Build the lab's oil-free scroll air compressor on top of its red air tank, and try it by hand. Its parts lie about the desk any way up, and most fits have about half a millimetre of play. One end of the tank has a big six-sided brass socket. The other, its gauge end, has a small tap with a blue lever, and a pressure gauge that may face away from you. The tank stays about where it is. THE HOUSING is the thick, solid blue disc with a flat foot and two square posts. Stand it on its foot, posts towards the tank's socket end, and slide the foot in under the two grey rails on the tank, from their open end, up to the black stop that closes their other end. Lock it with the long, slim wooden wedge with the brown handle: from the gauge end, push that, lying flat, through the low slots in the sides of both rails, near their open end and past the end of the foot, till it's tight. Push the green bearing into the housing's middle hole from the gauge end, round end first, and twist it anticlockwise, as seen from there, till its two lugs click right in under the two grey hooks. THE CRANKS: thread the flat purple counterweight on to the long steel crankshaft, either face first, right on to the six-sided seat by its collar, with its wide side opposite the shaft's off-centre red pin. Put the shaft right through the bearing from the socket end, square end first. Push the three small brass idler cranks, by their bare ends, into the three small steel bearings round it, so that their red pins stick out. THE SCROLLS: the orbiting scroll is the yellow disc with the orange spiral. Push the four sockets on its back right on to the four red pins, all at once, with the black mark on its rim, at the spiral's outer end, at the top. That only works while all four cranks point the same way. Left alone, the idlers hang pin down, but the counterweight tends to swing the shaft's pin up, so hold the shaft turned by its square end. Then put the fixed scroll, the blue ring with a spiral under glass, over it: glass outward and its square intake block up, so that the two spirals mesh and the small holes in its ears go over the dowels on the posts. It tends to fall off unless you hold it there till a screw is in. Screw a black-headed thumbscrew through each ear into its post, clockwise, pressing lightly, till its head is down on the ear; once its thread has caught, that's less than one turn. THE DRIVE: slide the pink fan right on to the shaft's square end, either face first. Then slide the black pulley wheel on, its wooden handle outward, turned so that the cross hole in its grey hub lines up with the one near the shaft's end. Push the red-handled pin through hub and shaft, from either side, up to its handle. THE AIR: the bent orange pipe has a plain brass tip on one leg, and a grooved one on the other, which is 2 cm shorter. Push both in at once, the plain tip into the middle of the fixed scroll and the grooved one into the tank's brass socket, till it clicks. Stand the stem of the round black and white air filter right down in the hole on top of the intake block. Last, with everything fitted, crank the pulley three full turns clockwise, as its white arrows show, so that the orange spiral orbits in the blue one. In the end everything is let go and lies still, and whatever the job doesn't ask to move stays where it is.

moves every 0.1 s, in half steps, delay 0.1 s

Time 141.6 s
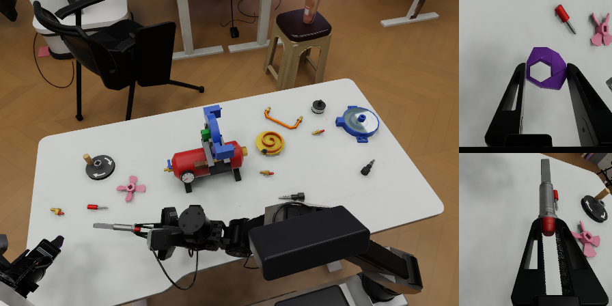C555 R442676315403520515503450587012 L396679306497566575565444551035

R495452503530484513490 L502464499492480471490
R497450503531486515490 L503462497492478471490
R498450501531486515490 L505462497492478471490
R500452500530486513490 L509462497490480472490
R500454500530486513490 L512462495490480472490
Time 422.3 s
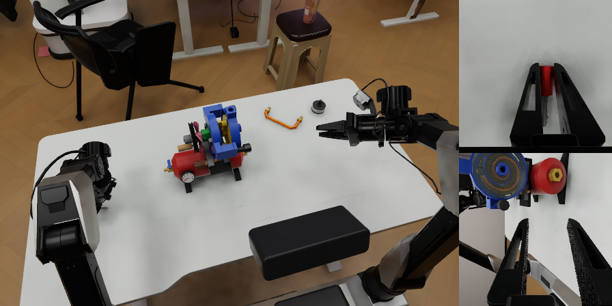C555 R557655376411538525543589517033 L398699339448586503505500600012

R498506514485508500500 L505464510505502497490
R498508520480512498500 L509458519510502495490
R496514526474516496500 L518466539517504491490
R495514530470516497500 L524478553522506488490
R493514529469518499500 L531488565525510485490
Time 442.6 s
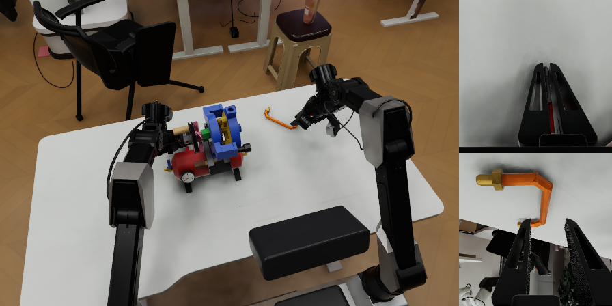C555 R551689414459586531447506415029 L463699400534571562591459497004

hold
hold
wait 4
L496488493
L491478487
L475460480
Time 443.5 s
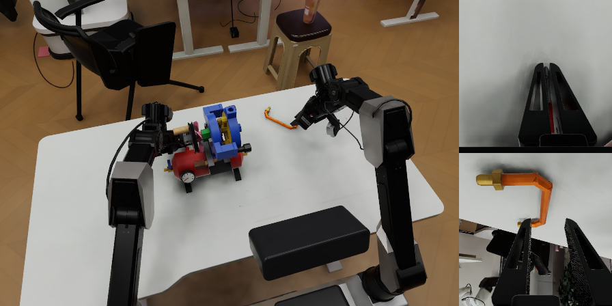C555 R551689414459586531447506415029 L463699398534572560591459498004

L460442480
L436444485504496499497
L420458489504492499497
L422476489502492501497
L422486489502492501497
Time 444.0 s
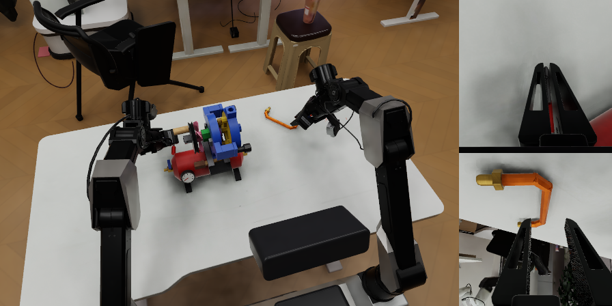C555 R551689414459586531447506415029 L450691394532572561591459500004

L421490491502490501497
L419488491502490499497
L419488491504490499497
L420492489504490501497
L424492488504492501497
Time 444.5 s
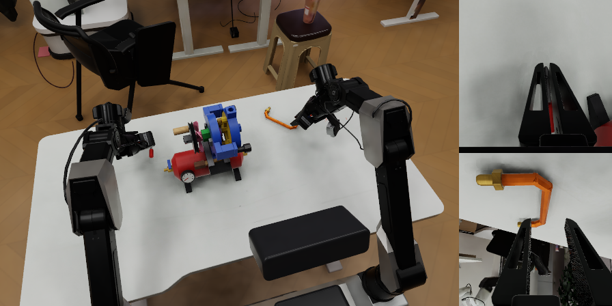C555 R551689414459586531447506415029 L434692391528573563591459507004

L450490493504494501497
L458492494504494501497
L462494493
L462494493504496499497
L462494495504494499497
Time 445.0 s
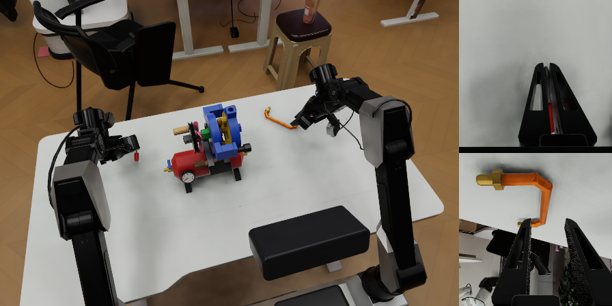C555 R551689414459586531447506415029 L423693389525573564591459511004

L474492496
L489496501
L497500503
L497504503
L497506503
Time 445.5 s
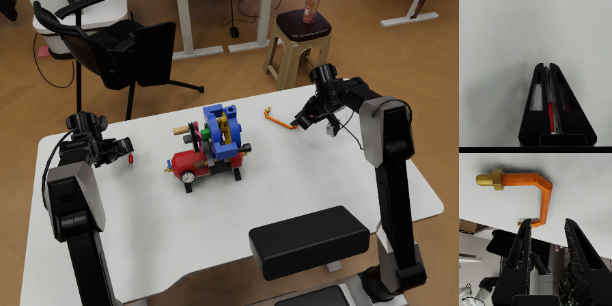C555 R551689414459586531447506415029 L419695388524572565590459513004

L497506503
L497504503
hold
L497494503
L497494503
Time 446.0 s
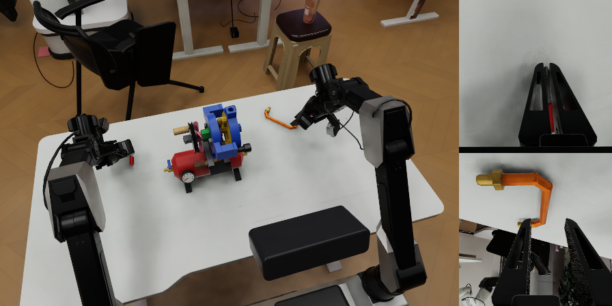C555 R551689414459586531447506415029 L419697388524572565590459513004

L499492504
L497490503
L497492503
L498494501
L498496501
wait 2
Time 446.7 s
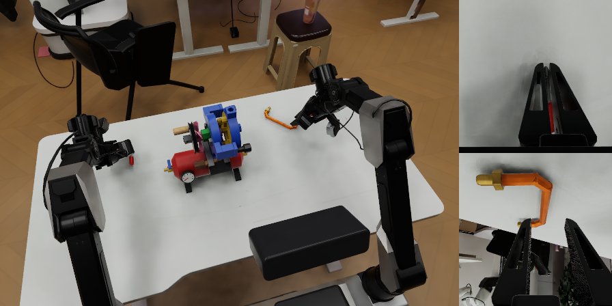C555 R551689414459586531447506415029 L419697388524572566590459512004

hold
L500504500
L500508500
L500510500
L501510498
L500506500
L501506498
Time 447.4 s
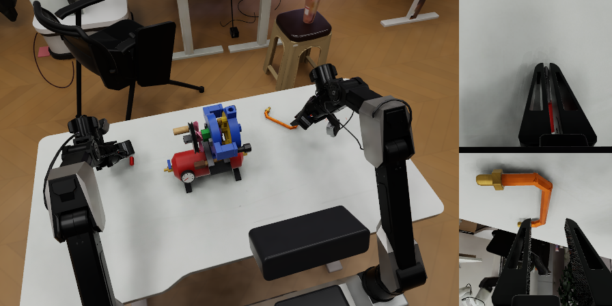C555 R551689414459586531447506415029 L419698388524571566590459512004

hold
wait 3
L500500500500500500514
L500500500500500500510
L500500500500500500506
hold
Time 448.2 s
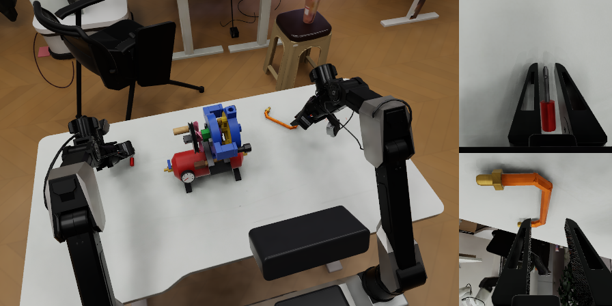C555 R551689414459586531447506415029 L419698388524571566590459512013

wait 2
L498490493
L495480488
L493462481501498504500
L492450477502498507500
L500464479508496517500
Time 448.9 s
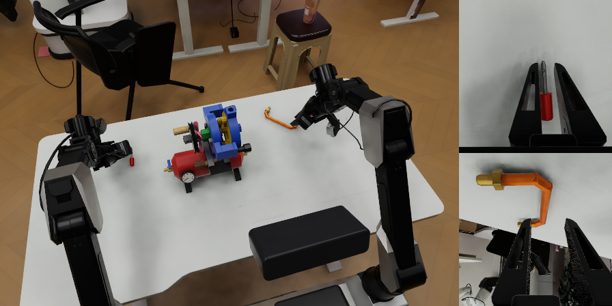C555 R551689414459586531447506415029 L418693386522571567591461512013

L503486484511492526500
L513506477512492531500
L527508473514494529500
L528508460515494527500
L526504455515492525500
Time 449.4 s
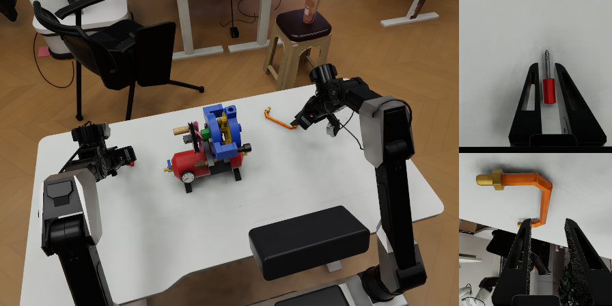C555 R551689414459586531447506415029 L418692381499565576597483516013

L526504447514492523500
L527504445513494520500
L523502457509496513500
L518502466508496509500
L513502470508496509500
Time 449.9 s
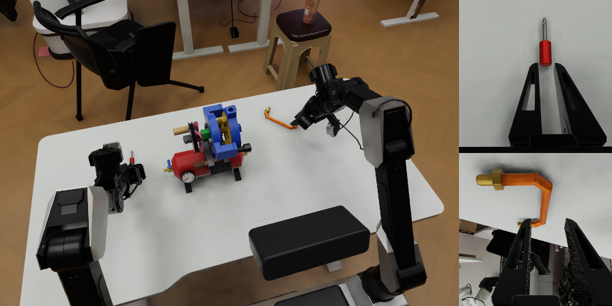C555 R551689414459586531447506415029 L422692371484555582598496521013

L512504472506496508500
L511504483
L507506498
L502504509
L500506513
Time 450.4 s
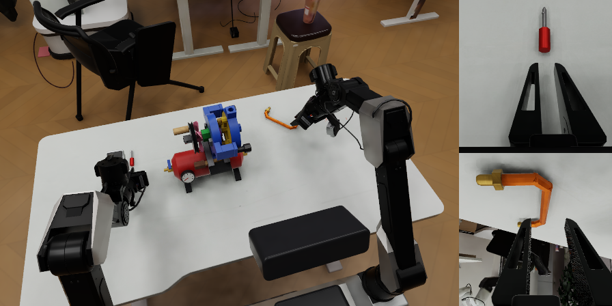C555 R551689414459586531447506415029 L423693367481552583597499523013

L500510515
L498510514
L498508512
L500504508
L501500504
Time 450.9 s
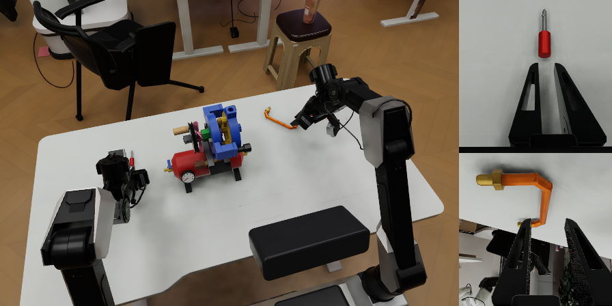C555 R551689414459586531447506415029 L423695370481552583597499523013

hold
hold
hold
L502504507502500501515
L498506512502500501515
L497514518500500500509
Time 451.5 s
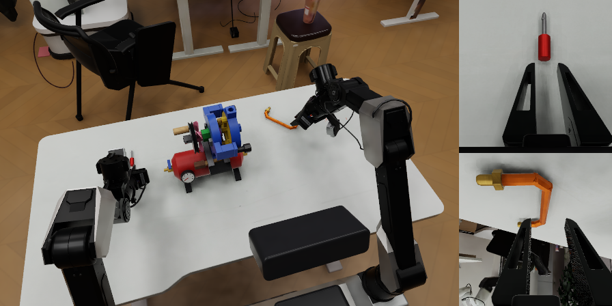C555 R551689414459586531447506415029 L423695371481551584597499523027

L496514522
L496514520502502501500
L497512516
L496512513
L497506512
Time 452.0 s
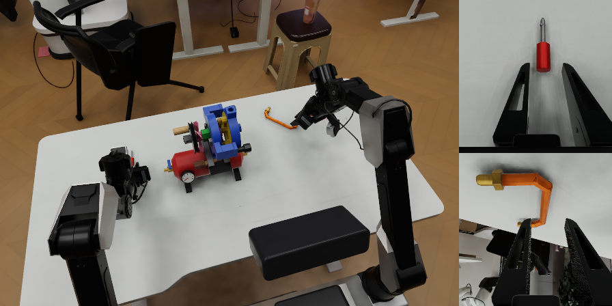C555 R551689414459586531447506415029 L422698375481550584598499522028

L497506512
L497508512
L495510511
L496506505
L498502501
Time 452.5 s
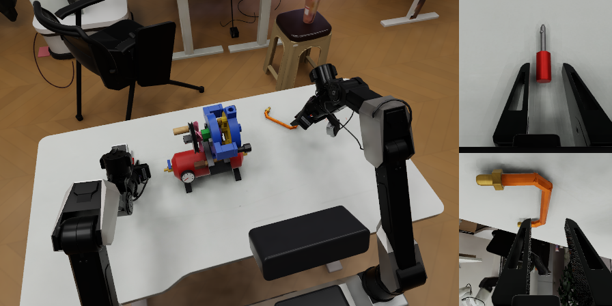C555 R551689414459586531447506415029 L422699378481550585598499522028

hold
hold
L500502500500500500472
L498502499500500500472
L500502500500500500485
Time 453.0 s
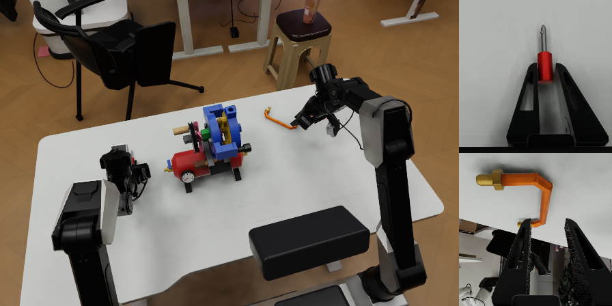C555 R551689414459586531447506415029 L422699378481550585598499522014

L500502500500500500489
L500502500500500500489
L500502500500500500489
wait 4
L500486500
L500474500
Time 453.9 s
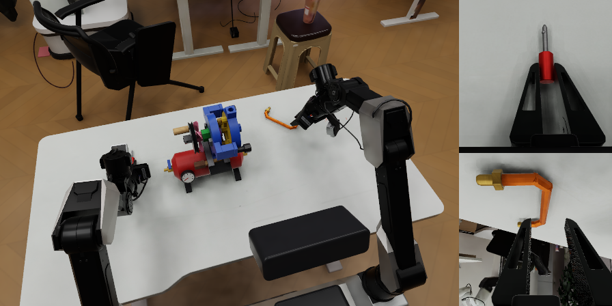C555 R551689414459586531447506415029 L421699378481550585598499522012

L507452498503500497490
L515428498506498493490
L539416495514494481490
L559418492519492470490
L569430487518494468490
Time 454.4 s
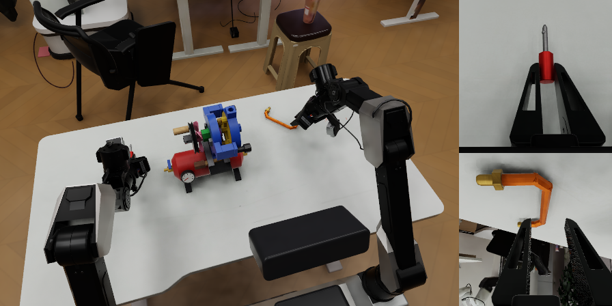C555 R551689414459586531447506415029 L425688377483548586596489525012

L566442482516494467490
L565446480516494467490
L563448479516496467490
L563450477515496465490
L559452476513496464490
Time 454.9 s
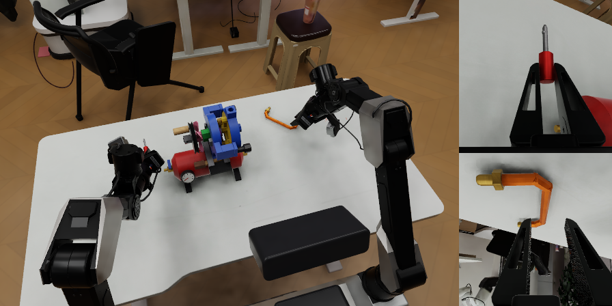C555 R551689414459586531447506415029 L441675372491541591584454529012

L558454473513498464490
L556456473513498464490
L555460470511498464490
L555460468511498464490
L551460467509500463490
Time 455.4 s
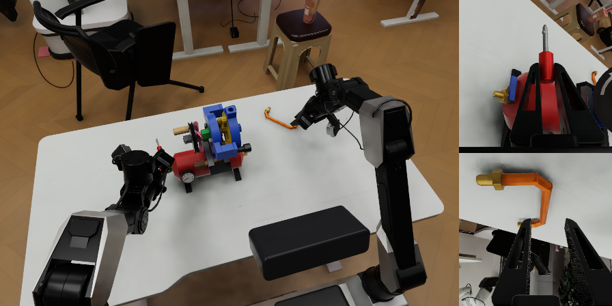C555 R551689414459586531447506415029 L454666366499535594564428527012

L551462467509500463490
L547466468507500462490
L547468468506502464490
L545468468505502464490
L545468468505502462490
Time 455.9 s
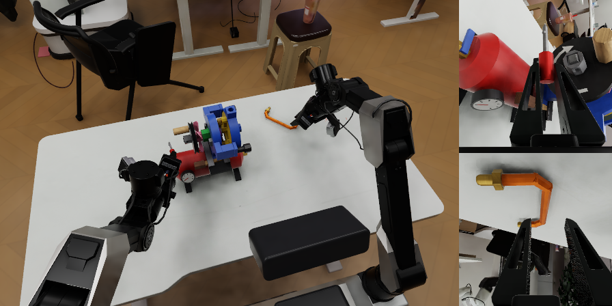C555 R551689414459586531447506415029 L464660359508530595536410525012

L543470467505502462490
L541472466503502461490
L539474468501504463490
L533476472501504467490
L522482482502504478490
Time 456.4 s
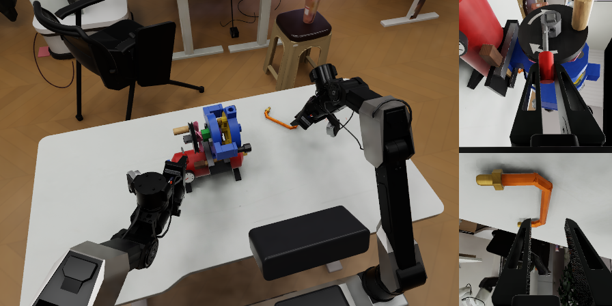C555 R551689414459586531447506415029 L473655352517525595506403524012

L520486489502504480490
L519486493499504475490
L512490502501502484490
L504496507502500494490
L500498513
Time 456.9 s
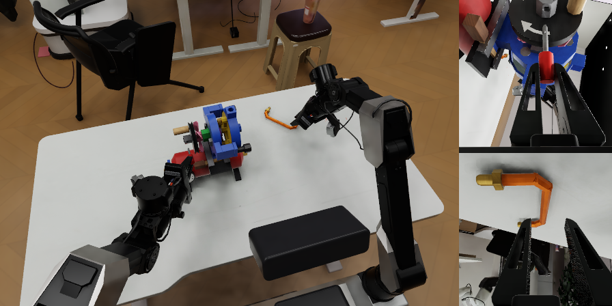C555 R551689414459586531447506415029 L476653351522522595494403524012

L498500514
L497496516
L497496512501500496490
L498496506
L499494502
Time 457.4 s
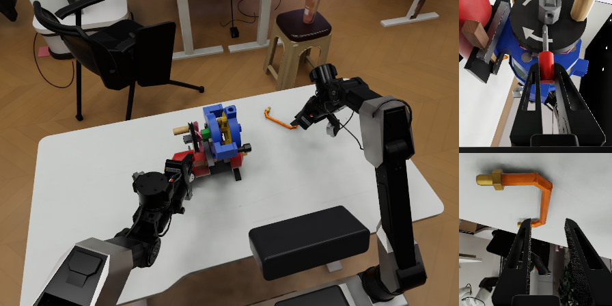C555 R551689414459586531447506415029 L475654354523523595493404525012

L499492502
L502492501
L500496500
hold
hold
